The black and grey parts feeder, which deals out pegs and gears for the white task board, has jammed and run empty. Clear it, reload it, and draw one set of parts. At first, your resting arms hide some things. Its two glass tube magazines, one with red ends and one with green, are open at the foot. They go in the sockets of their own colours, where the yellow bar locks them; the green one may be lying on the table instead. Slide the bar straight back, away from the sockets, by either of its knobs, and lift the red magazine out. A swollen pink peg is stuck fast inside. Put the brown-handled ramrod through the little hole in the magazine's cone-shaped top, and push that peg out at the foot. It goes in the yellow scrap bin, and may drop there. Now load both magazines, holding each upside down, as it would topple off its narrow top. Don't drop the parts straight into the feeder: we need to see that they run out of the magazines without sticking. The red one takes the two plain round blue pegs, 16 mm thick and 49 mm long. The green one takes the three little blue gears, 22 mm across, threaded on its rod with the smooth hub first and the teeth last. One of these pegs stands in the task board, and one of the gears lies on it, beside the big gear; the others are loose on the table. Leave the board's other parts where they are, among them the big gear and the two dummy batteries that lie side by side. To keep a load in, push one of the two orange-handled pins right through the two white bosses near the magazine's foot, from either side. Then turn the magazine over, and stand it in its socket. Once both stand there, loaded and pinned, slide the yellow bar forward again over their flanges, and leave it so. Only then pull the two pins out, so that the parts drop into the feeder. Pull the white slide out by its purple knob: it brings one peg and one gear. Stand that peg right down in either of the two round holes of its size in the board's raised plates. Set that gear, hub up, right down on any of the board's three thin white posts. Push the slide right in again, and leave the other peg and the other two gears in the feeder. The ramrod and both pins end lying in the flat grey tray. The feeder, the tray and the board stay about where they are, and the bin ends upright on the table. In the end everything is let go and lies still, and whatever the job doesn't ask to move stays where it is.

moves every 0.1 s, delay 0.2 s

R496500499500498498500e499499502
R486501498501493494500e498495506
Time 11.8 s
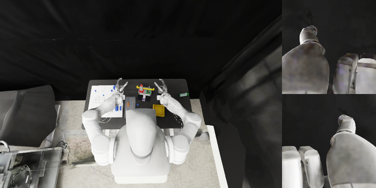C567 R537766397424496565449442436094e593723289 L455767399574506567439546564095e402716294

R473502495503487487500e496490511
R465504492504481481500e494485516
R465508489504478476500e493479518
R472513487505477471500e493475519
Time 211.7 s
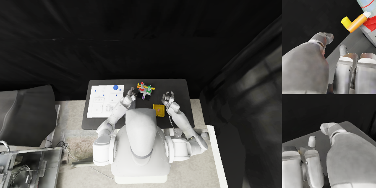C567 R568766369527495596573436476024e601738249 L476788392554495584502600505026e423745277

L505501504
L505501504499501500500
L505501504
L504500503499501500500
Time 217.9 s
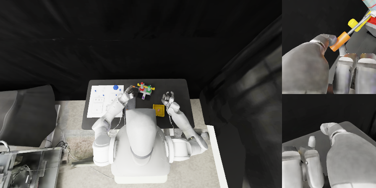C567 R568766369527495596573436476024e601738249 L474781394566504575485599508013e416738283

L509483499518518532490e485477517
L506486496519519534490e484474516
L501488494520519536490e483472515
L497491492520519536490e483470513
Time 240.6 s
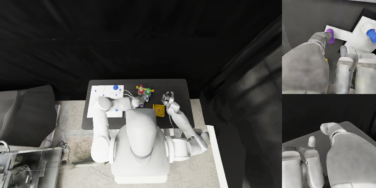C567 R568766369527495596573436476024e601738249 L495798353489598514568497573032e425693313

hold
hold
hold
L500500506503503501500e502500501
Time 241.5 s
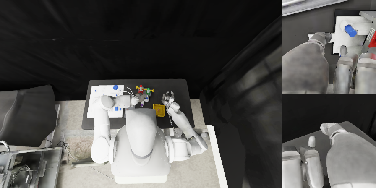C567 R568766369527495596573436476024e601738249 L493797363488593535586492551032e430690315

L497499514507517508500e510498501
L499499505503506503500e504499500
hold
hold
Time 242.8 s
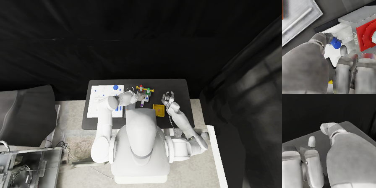C567 R568766369527495596573436476024e601738249 L492801372490585552598499521028e437693315

L500500500500500500473
L500500501500500500473
L500500500500500500491
L500500500500500500491
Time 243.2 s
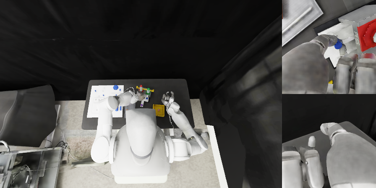C567 R568766369527495596573436476024e601738249 L492802371490585552598499521012e437693315

L500500500500500500491
L500494500
L500488500
L500486501
L500486501
L495489500
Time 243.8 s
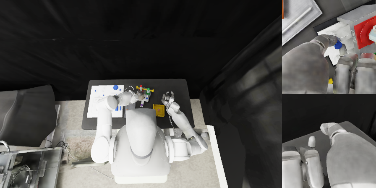C567 R568766369527495596573436476024e601738249 L492798371490585552598499521011e436691315

L490491500
L492495500e499491500
L496498500e503494501
L498499500
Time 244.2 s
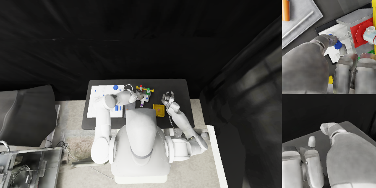C567 R568766369527495596573436476024e601738249 L490794371490585552598499521011e434687315

L497500500
L497500500
L497500500
L497499500
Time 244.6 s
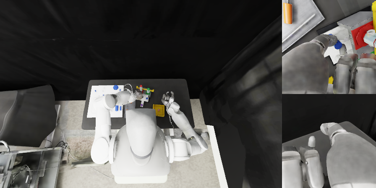C567 R568766369527495596573436476024e601738249 L488794371490585552598499521011e434685315

L497499500
L498500500
L498500500
L498500500
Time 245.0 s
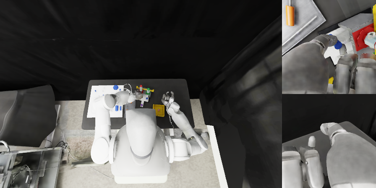C567 R568766369527495596573436476024e601738249 L487794371490585552598499521011e433685315

hold
Le504497501
Le504497501
hold
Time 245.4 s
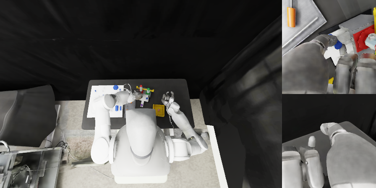C567 R568766369527495596573436476024e601738249 L486794371490585552598499521011e433685315

hold
hold
L493500501499499500491e497499500
L476499505498494500491e486498498
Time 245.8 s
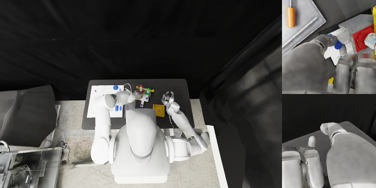C567 R568766369527495596573436476024e601738249 L486794371490585552598499521011e433684315

L453499508497488500491e472498495
L435499508496483499491e460498491
L421499505495480498491e451498485
L414498500494478497491e448498480
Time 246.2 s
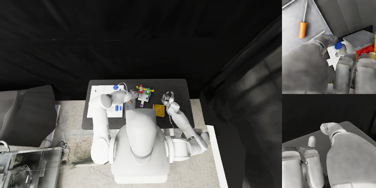C567 R568766369527495596573436476024e601738249 L472794373484587547595499533011e425684313

L411498493494476496491e448498474
L415498487495477495491e450498470
L425498483495479495491e457499469
L438498482496482496491e465499471
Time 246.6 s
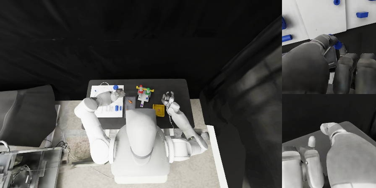C567 R568766369527495596573436476024e601738249 L436793372476591533579499561011e404683305

L454498484497487497491e475499476
L473499489498492498491e485499485
L490499496499497499491e495500494
hold
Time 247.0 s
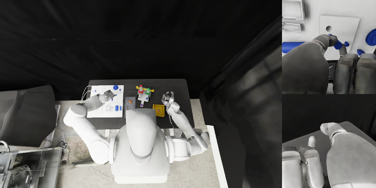C567 R568766369527495596573436476024e601738249 L413793365474594522563499578011e391683294

hold
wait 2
L500505500500500499491
L500509500501499498491
L501506499
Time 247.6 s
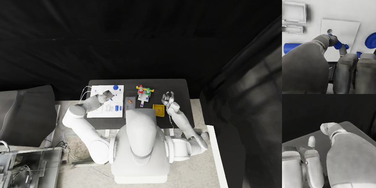C567 R568766369527495596573436476024e601738249 L412793365475594521562499579011e389683293

L501505500
L501507501
L501507500500500499491
L500506500
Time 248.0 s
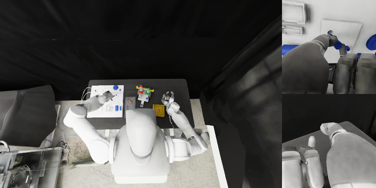C567 R568766369527495596573436476025e601738249 L412796365476595522561497579011e390685294

L500506500500499499491
L501506500
L501504500
L500503500
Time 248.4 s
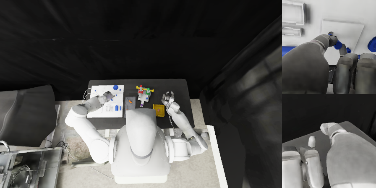C567 R568766369527495596573436476025e601738249 L412798365477595522560497580011e391687294

L500504500
L500503500
L500503501
L500503501
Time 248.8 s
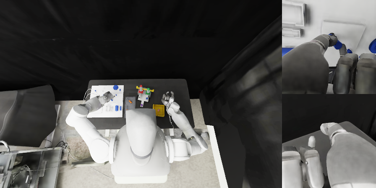C567 R568766369527495596573436476025e601738249 L412800365477595522560497580011e391688295

L501503500
L500502500
L498502500
L497502501
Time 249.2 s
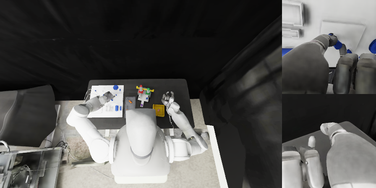C567 R568766369527495596573436476025e601738249 L412801365477595522560496580011e392689295

L498502501
L499502500501500501491
L499501499502500502491
L500501498503500504491
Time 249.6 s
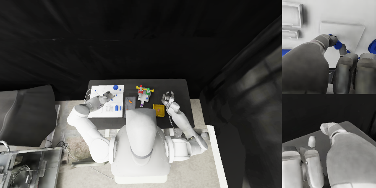C567 R568766369527495596573436476025e601738249 L411801366477595522560496580011e392689296

L500502498504500506491
L501502498504500506491
L501502498504500506491
L500501499503500504491
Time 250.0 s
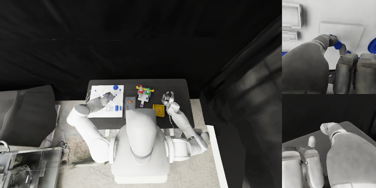C567 R568766369527495596573436476025e601738249 L412801365472592527561495579011e392689296

hold
hold
hold
hold
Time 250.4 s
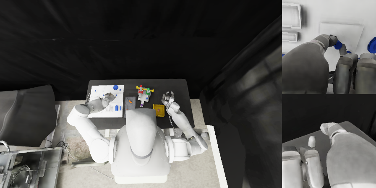C567 R568766369527495596573436476025e601738249 L412802365468590530561495579011e393689296

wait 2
L500501499501500502491
L501501498502500503491
L501502498503500504491
L502502498503500504491
L501501499
hold
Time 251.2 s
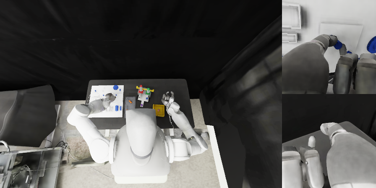C567 R568766369527495596573436476025e601738249 L413802365464587533561495579011e393689296

L500501499500500500518
L500501499500500500518
L501501499500501500514
L502499500
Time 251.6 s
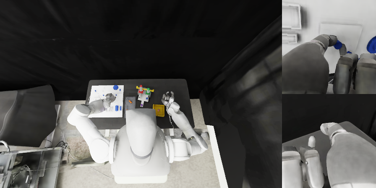C567 R568766369527495596573436476025e601738249 L413802364463586534561495579017e393689297

hold
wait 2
L500494500
L500488500
L500486501
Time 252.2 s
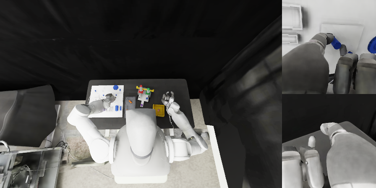C567 R568766369527495596573436476025e601738249 L413802364463587534562495579024e393688296

L500486501e499486500
L499490500e501489501
L501495501
hold
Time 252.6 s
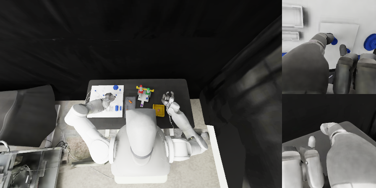C567 R568766369527495596573436476025e601738249 L413797364463587534562496579024e392684296

hold
hold
L506499503500501501500e503500503
L524498511500506502500e512501511
L550498520501512504500e525503521
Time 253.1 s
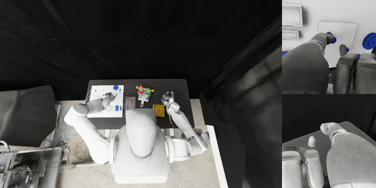C567 R568766369527495596573436476025e601738249 L413796364463586534562496578024e393684297

L574498523502518505500e537505528
L594497521503522505500e547507530
L608497515503523505500e554508529
L618496505503523504500e559510525
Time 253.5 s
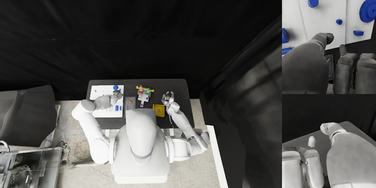C567 R568766369527495596573436476025e601738249 L437795373466583544577498564024e405685305

L620495494504523503500e561510519
L610495484504520502500e557509512
L597495478503517501500e550508507
L573495479502513500500e538506502
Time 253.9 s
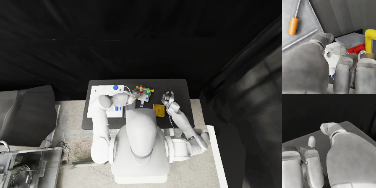C567 R568766369527495596573436476025e601738249 L486792374478578558593499536024e428689314

L543497485501508500500e522504500
L516499493e508501500
L502500499
hold
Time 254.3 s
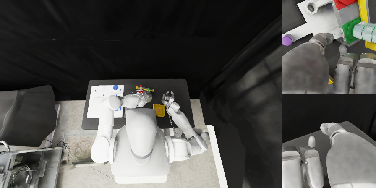C567 R568766369527495596573436476025e601738249 L512791367488577563598499521024e442691315

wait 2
L500506499
L499512500
L500514499
L500513499
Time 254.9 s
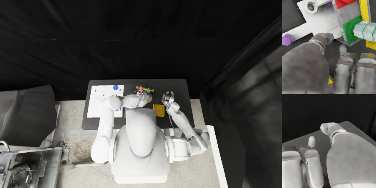C567 R568766369527495596573436476025e601738249 L512792367487577563598499521024e443692315

L500512499e511504499
L500511499e511503499
L502509500
L500507500
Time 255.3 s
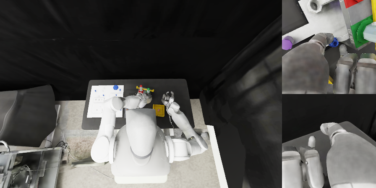C567 R568766369527495596573436476025e601738249 L511798367487577563598499521024e445695315

L500505499
L501505500
L501503500
hold
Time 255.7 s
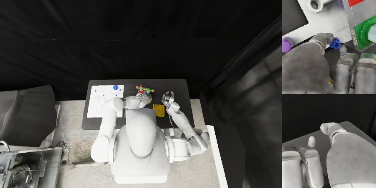C567 R568766369527495596573436476025e601738249 L511800367487577563598499521024e447697314

L500500500500500500474
L500500500500500500474
L500500500500500500491
L500500500500500500491
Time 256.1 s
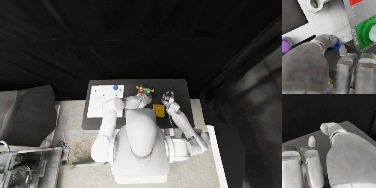C567 R568766369527495596573436476025e601738249 L512801367488577563598499521011e447697314

L500500500500500500491
L500494500
L500488500
L500486500
L500486500
L499486501
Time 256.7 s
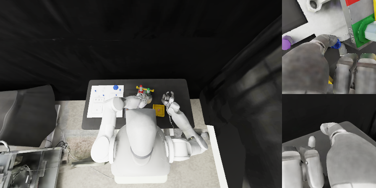C567 R568766369527495596573436476025e601738249 L512798367488577563598499520011e446695315

L499491501
L500497501
hold
hold
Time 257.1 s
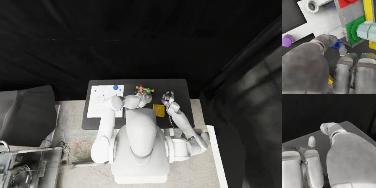C567 R568766369527495596573436476025e601738249 L512793367488577563598499520011e444691315

L483495503497496502491e489493501
L446480509492487506491e465478501
L424466509488480507491e448467497
L441469504490484504491e458473494
L476486502496494501491e482489496
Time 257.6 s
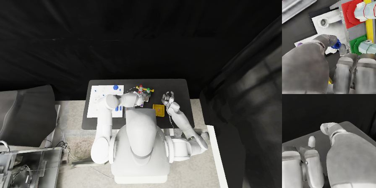C567 R568766369527495596573436476025e601738249 L497788368476581554594507532011e437686316

L496497501
hold
hold
hold
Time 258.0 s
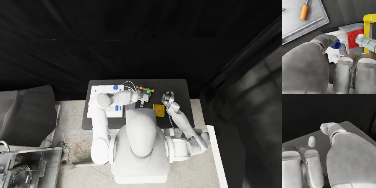C567 R568766369527495596573436476025e601738249 L487782369469583546591511541011e427681314

L495502505501498500491e499502500
L481506518503494499491e493509499
L460513533505488498491e486517497
L437520543507483498491e480525495
L415524544509480500491e476529491
L393527539510478503491e474531488
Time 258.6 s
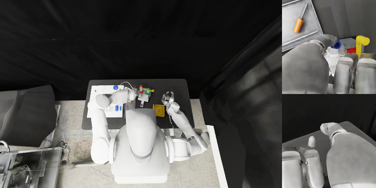C567 R568766369527495596573436476025e601738249 L474786380465581546585507553011e423686313

L379528528510478505491e474531485
L373525514510480507491e474530482
L377519501509482509491e476526481
L391512492507485510491e480521483
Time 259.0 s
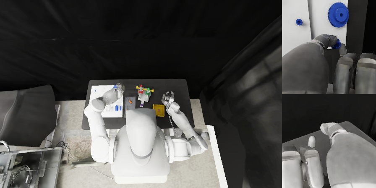C567 R568766369527495596573436476025e601738249 L428796395446572544564500577011e413698308

L417506489505490508491e486515486
L450502491503494505491e491508491
L482501496501498502491e497503497
L497500500
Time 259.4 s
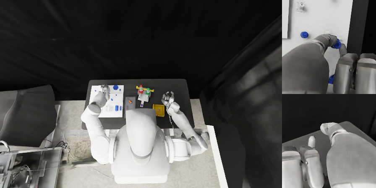C567 R568766369527495596573436476025e601738249 L387801393430560539548499588011e406706302

hold
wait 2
L500503500
L500505500499499499491
L501505500
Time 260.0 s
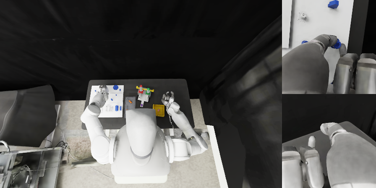C567 R568766369527495596573436476025e601738249 L384801392429559539547499588011e405707301

L501504501
L501503500
L501503499e507499504
L500504500e508500505
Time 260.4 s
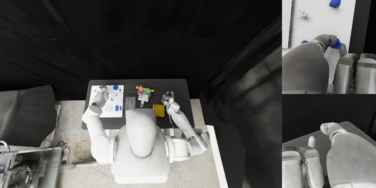C567 R568766369527495596573436476025e601738249 L384803393429560538547500588011e407709301

L501502502
L501503500
L500503500
L500503500
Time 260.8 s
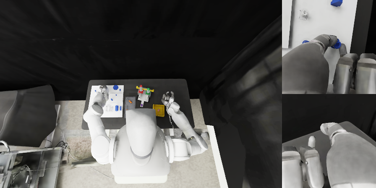C567 R568766369527495596573436476025e601738249 L384804393429560537547500588011e409709302

L499502500
L498501501
L498501501498500497491
L499502501497500495491
